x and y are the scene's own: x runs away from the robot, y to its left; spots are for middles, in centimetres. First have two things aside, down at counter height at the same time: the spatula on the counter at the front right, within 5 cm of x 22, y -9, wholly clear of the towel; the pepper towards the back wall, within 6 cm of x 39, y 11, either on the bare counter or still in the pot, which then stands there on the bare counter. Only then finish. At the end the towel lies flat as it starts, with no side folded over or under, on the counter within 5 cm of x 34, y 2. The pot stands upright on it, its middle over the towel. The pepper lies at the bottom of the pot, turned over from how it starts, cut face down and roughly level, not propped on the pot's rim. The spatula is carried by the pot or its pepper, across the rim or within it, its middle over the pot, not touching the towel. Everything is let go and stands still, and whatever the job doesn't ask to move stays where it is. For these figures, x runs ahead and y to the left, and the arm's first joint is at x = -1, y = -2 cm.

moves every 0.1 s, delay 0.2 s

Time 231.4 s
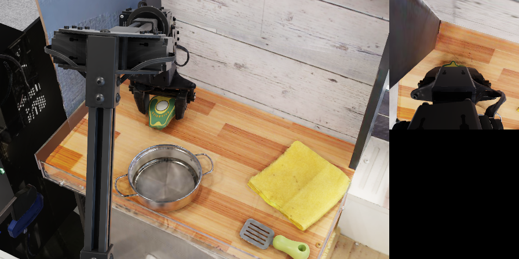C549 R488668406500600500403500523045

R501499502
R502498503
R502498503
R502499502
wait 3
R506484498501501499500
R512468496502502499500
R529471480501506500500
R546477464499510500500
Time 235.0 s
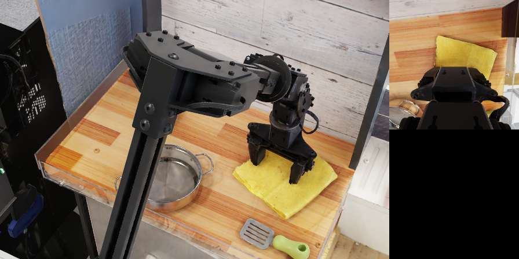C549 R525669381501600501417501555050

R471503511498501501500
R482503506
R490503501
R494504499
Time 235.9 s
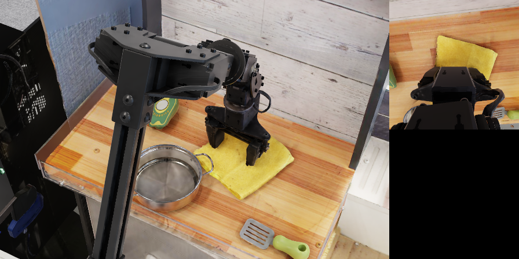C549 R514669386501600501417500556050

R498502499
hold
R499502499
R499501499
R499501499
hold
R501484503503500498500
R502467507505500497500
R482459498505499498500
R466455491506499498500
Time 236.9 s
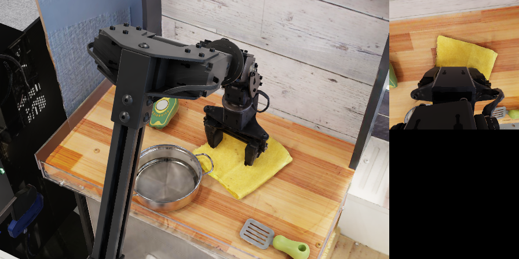C549 R512668386500600499417501556050

R453466490505496498478
R448480492504494498478
R452489494503494499488
R459490496504494499500
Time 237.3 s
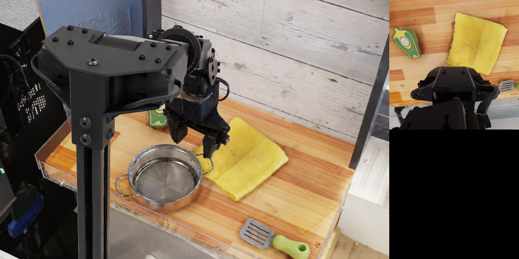C549 R494659379500600499416500554030

R474496499503497499500
R483502501501500499500
R494500503
R501495505
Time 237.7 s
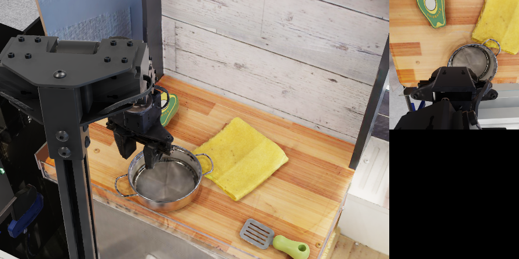C549 R481660376500600497414501550029

R504494505503500500500
R504493505503500500500
R504493505504501499500
R504493506504501499500
R503494505503500500500
R503496503
R501497502
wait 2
R503501503501501500500
R506504505502502500500
R504510504
R502515500
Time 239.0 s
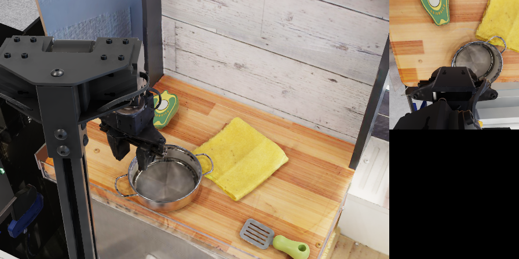C549 R479661377500600498414501550029

R501515499
R501512501499501500500
R501507500499501500472
R501505498499500500472
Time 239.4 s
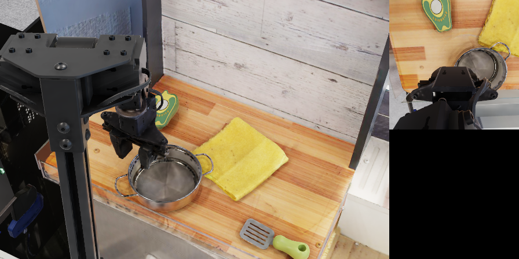C549 R480664379500600503414499551029

R500503499499500500486
R500503499499500500495
R501503499499500500495
R501503499499500500495
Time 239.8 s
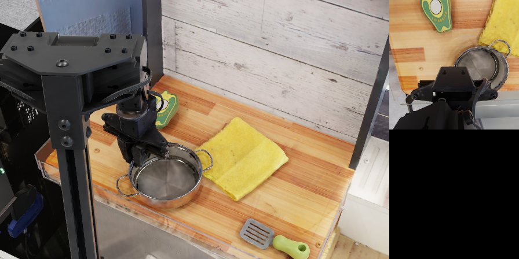C549 R480664379500600503414499551006

R500503499
R501503499
R501502499
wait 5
R501487503502500500495
R501473507504500499495
R520470511504501499495
R538471516503500499495
R549480518503500500495
R549489517502498501495
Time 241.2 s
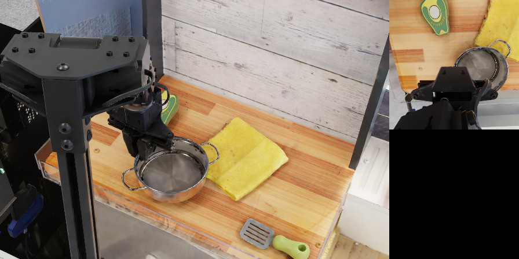C549 R487659382501600502413500550006

R540502511499496501495
R532512507498495502495
R516511505499495501495
R505508504501497500495
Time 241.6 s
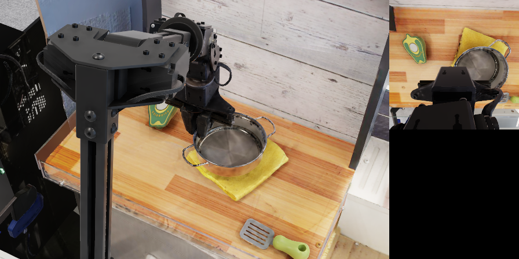C549 R504660387502600502409501542006

R499502505503498500495
R500498506503499500495
R498498504502500500521
R498498503502500500521
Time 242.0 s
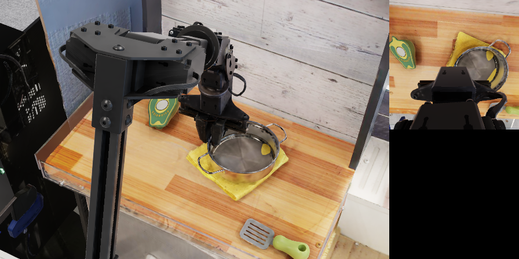C549 R506663388501600501408501540006

R497497503501500500515
R497494503
R498494502
R499494503
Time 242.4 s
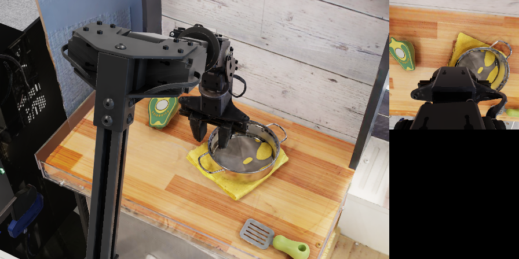C549 R506664388502600501408501540026

R499494502
R498497501
R499498501
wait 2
R496487503501499500500
R494475505503498500500
R486479497510497497500
R479489488516496495500
R475497492523494493525
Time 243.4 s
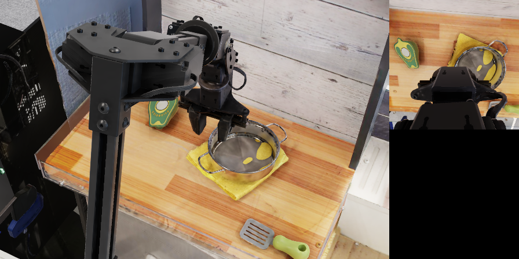C549 R505658389503600508408499540026

R478500501529494491525
R478502505531493491513
R476504506530493491500
R475511505528493490500
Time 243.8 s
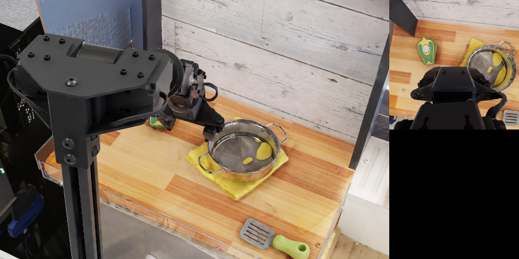C549 R496658389511587548405495532050

R473518505526491490500
R478523504523493491500
R485524504522495490500
R494514505519498492500
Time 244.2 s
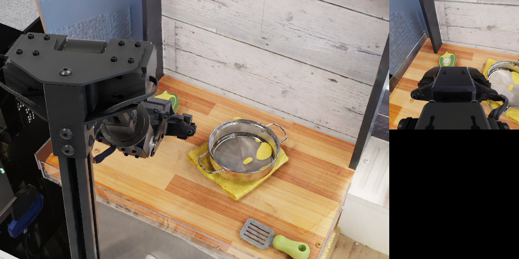C549 R488659393516553583402497520050

R498506506516499494500
R500502503509500497500
R500505499
R499502500
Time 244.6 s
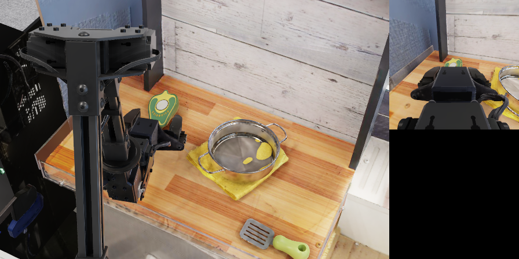C549 R487662395518531593402500519050

hold
hold
hold
R499502500
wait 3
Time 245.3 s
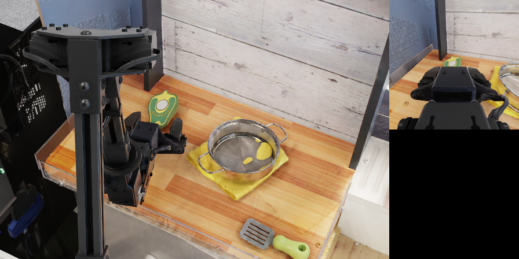C549 R487662395518531593402500519050

hold
R503505505499501500500
R507508510
R508509519500502500500
R509510526
R507507524
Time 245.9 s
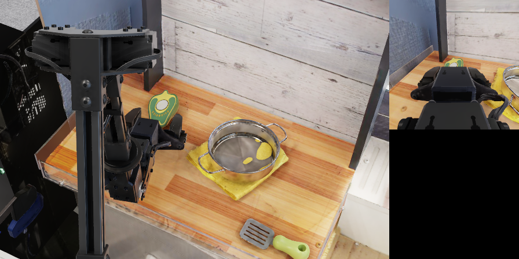C549 R487664400518529594402499519050

R506505517
R504504508498499499500
R502504503497499499500
R502503500497500500460
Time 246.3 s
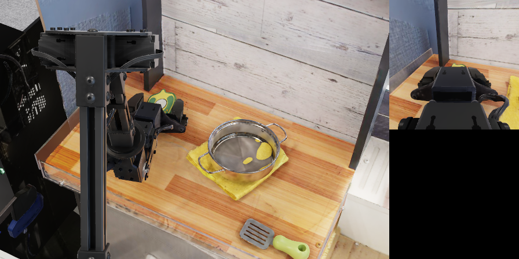C549 R487665408518528594402499519050

R502502500498500500460
R502502499499500500460
R502501499499500500460
R502502500499500500460
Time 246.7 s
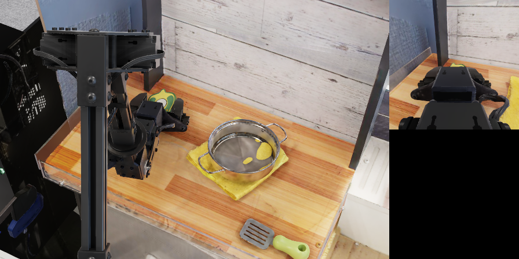C549 R488666408518530594402500519045

R502502499
R502502499
hold
hold
R501480501502500500490
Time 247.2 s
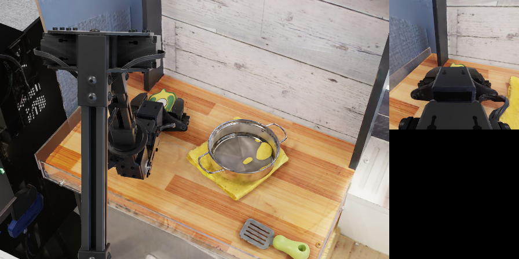C549 R488666408518530594402500519045

R501461501504500499490
R505458499501496486490
R509464496497492474490
R513474491493489464490
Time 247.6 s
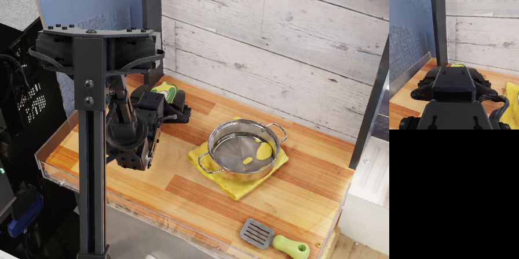C549 R488659409518530594402505518045

R515477489492486456490
R517482488490486454490
R519486486489487454490
R520489485488487455490
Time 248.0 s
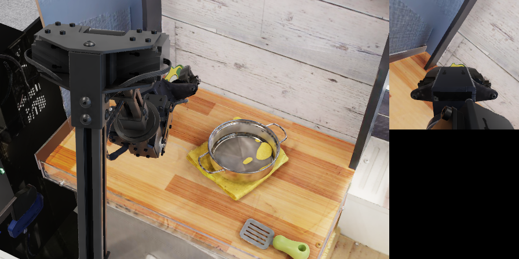C549 R494651405518529594420560497045

R521492484488487455490
R521495484487487455490
R521496484486486455490
R520494485485485455490
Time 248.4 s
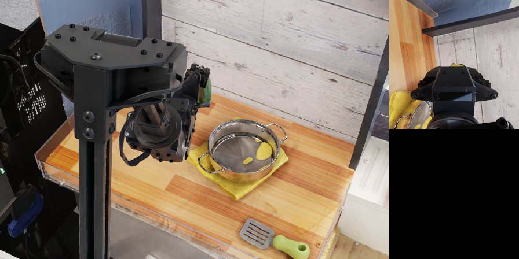C549 R503649399522532592492595469045

R521494485485486455490
R520495484485485456490
R520496484485484457490
R518497486486484461490
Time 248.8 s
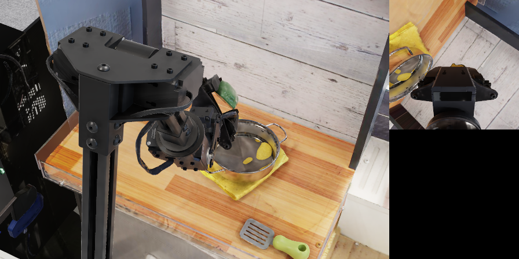C549 R510649394524536590554572457045

R515497489486485464490
R509499492488486470490
R505498496490487474490
R503497499495493486490
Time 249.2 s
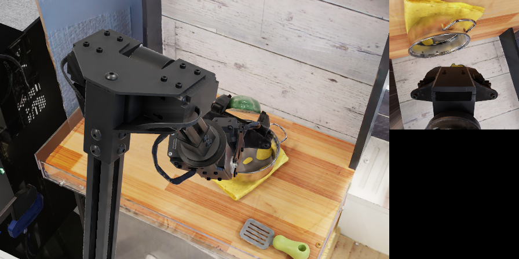C549 R517650389525541588593514467045

R501496500500498497490
R500496500
R499496501
R499495501
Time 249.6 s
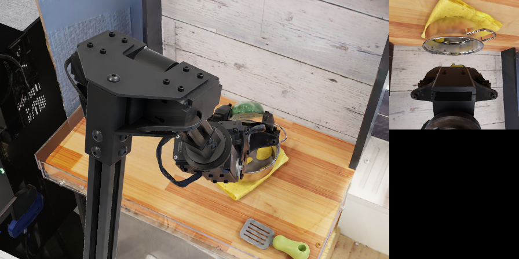C549 R517651388525543587596500473045

R499496501
R499496501
R500497501
R499498501
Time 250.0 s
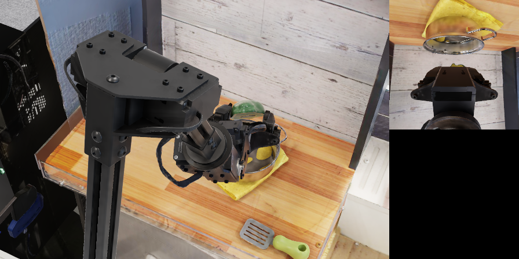C549 R518650388525542587596499473045

hold
hold
hold
hold
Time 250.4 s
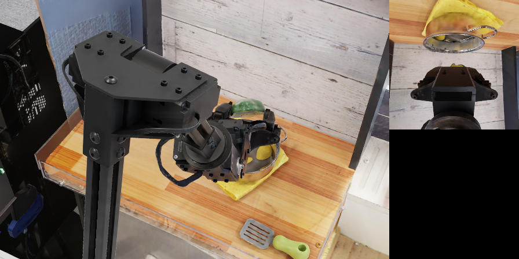C549 R518650388525542587596499473045

R500508500500501501490
R500515500499501502490
R500521498
R499528498498500502490
R498523500499500501490
R497514502500500499490
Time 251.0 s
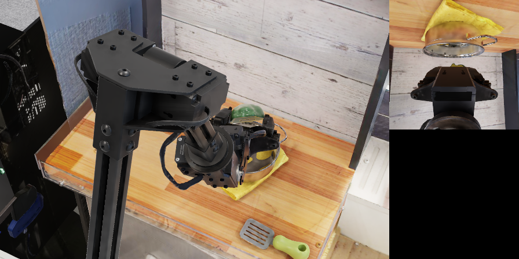C549 R517654388524542587596500473045

R498506502501500500514
R499504500500500501507
R500504500500500501505
R500503500
